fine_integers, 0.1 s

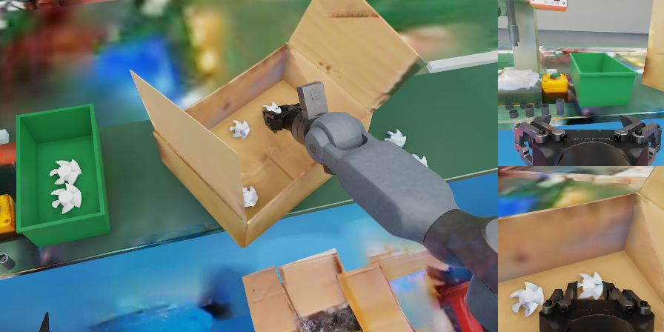R 770 -342 18, 76 11 -65, 15 -99 0, 36. L 411 203 74, 94 -16 -31, -16 -99 3, 103. Camera 157 -76 850, 49 -18 -85, -25 -97 6
76992,-34162,1824,-27861,-2051,-12929,3648,41138,20292,7416,24441,-1722,17679,10320

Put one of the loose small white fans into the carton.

77086,-34406,1826,-27881,-2046,-12953,0,41138,20291,7416,24441,-1722,17679,10320
